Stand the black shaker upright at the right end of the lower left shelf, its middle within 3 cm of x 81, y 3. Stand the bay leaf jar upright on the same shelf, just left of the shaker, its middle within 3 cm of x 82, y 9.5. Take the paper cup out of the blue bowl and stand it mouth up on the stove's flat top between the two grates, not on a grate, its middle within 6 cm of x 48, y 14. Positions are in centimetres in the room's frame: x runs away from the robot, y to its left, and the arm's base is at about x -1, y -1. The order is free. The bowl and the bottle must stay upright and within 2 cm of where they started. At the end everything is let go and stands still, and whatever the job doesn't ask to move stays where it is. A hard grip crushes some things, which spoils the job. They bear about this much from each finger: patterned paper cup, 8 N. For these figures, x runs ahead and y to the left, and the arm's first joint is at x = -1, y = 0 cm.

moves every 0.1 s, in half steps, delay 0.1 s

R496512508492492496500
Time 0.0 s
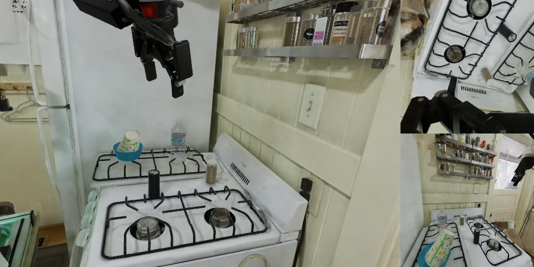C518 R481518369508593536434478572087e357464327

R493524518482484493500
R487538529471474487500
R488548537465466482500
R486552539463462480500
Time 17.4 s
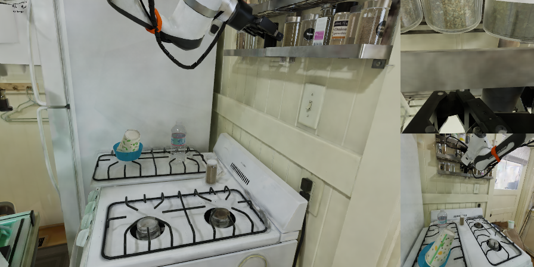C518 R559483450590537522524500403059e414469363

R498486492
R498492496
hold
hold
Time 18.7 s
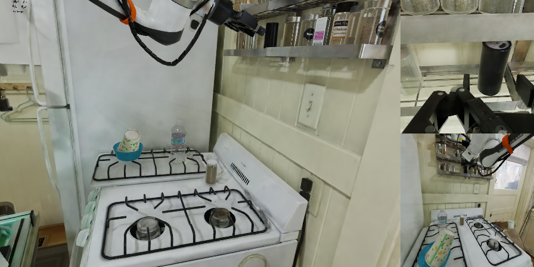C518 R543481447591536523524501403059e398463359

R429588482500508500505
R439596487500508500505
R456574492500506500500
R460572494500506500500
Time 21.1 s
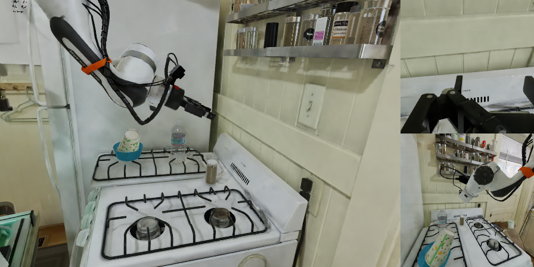C518 R513550444592537512513500401075e393462362

R481574519502494496500
R479584519502492496500
R483570519502494496500
R483574519502494498500
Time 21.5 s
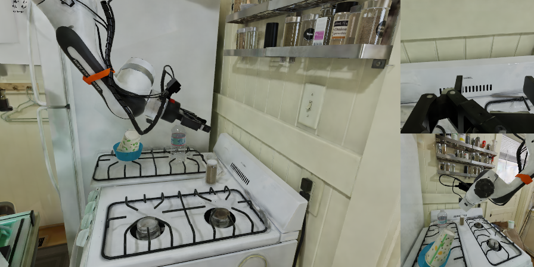C518 R510561445592537514515499401075e397463364

R481576523502492496500
R477586523504492496500
R481570521504492496500
R481574523504492498500
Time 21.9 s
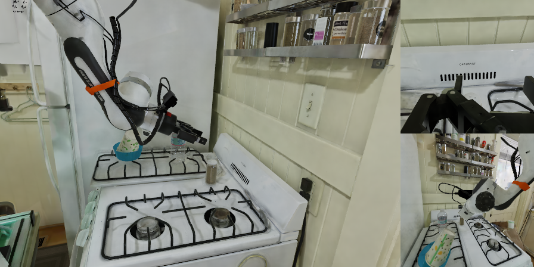C518 R507572445591537516518499402075e402466367

R483570523504492498500
R483570523504492498500
R483566521504492496500
R487550521504494496500
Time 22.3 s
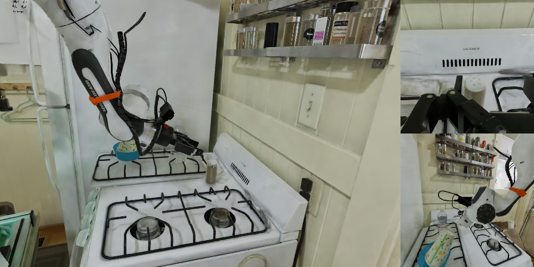C518 R505581446591537518520499402075e407468369

R489540521504494496500
R489532521504494498500
R491528520504494498500
R491524518504494498500
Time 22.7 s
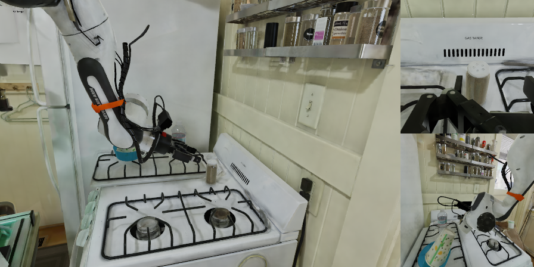C518 R504588447591538519521499402075e411470371

R491522518504494496500
R491522518504494496500
R491522518504494496500
R491522518504496498500
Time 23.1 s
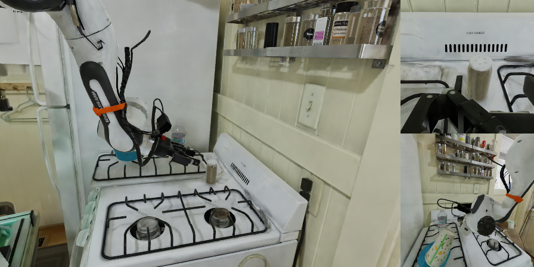C518 R503590447591537520522499402075e412471372

R493516516504496498500
R495510516504496498500
R497504516504496496500
R499502516504496496500
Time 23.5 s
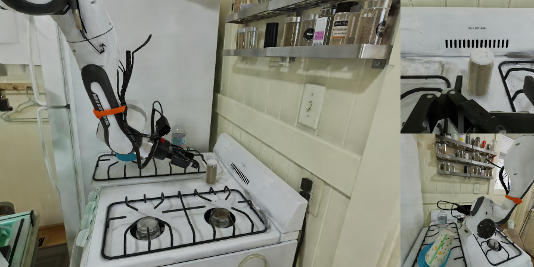C518 R502592447590538520522499402075e413472373

R499502516504496496500
R497502516504496498500
R497502514
R498502510
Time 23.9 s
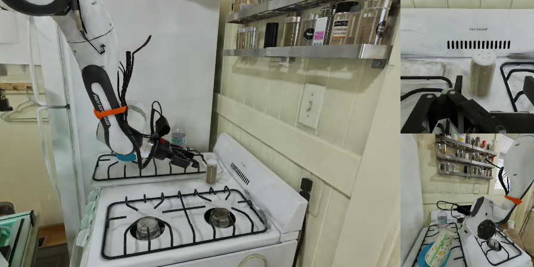C518 R502592448591537521523499403075e413472373

R500500508
R502500504
R502500504
R502498504
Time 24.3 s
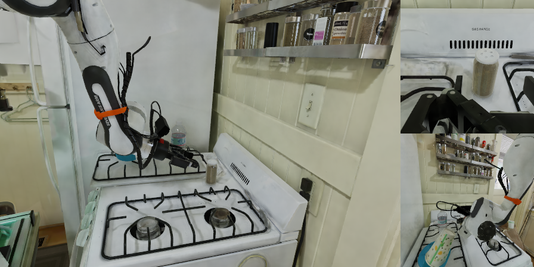C518 R502593449591536522524500403075e414473374

R502498504
hold
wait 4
R522522501
R544542506
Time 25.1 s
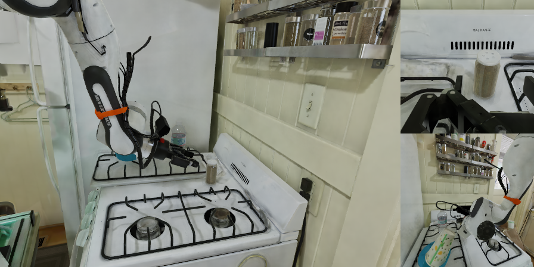C518 R502592449591536522524500403075e415474374

R544542506
R562552507
R573556510
R579548514500500498494
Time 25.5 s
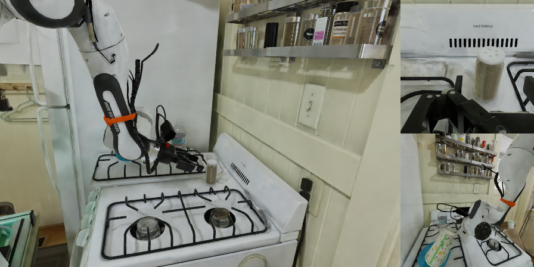C518 R508598450590536522524500403075e420477376

R579540514500500498494
R571528514500500500493
R561518515
R543510512498498500492
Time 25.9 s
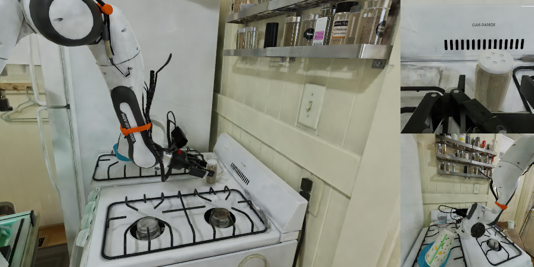C518 R518603452591535522523501403068e427483378

R526506509498498502493
R514504503496496502489
R508502502496496502494
R506502498496496502460
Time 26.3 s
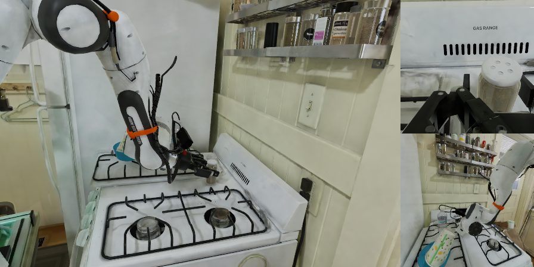C518 R522604454591535522523502403056e429486379

R504502498496498502460
R504502498496498502460
R504502498496498502460
R502500498498498502460
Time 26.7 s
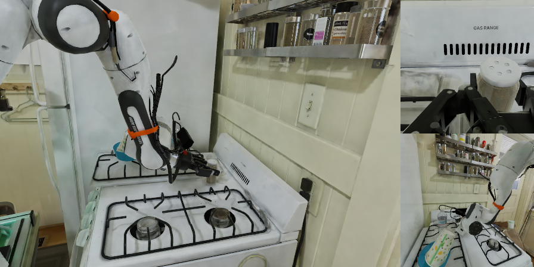C518 R522604454591535522523501403044e429486379

R500500498498498500460
R500500496498500500460
hold
hold
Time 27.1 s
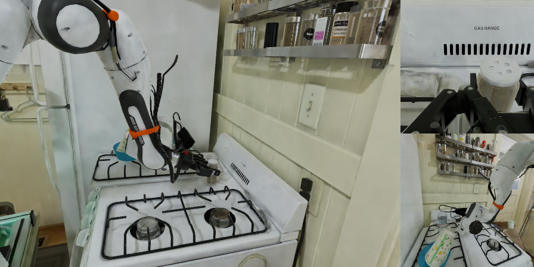C518 R523604454591536523524500403044e429486378

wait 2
R496482496
R492462496
R488418495502500498490
R486376493504502494490
R482336491505502488490
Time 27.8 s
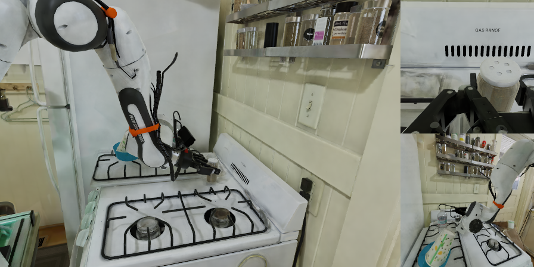C518 R523599455590536523525500403044e426483377

R475314487505502484490
R473356485503502486490
R471358483505502482490
R473358485507502478490
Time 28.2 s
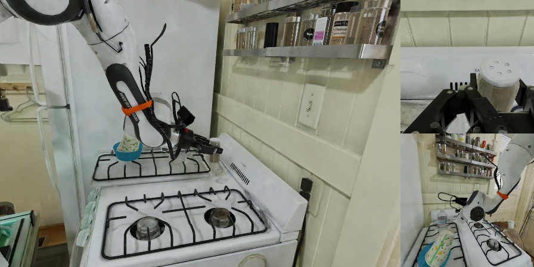C518 R523579455592530524525501403044e418475373

R475342487509502472490
R477324489510504467490
R475314489512504463490
R475360489509504472490
